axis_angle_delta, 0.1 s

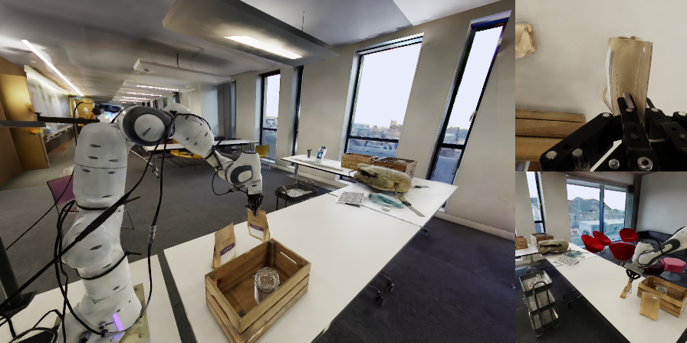R 614 71 213, 17 7 -98, 93 31 19, 7. Camera 93 -650 684, 57 78 -26, 81 -58 3

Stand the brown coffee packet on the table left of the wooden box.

position: -0.3 0.2 -2.7; rotation: -0.01 -0.51 -0.86 1.2; gripper: 0.0
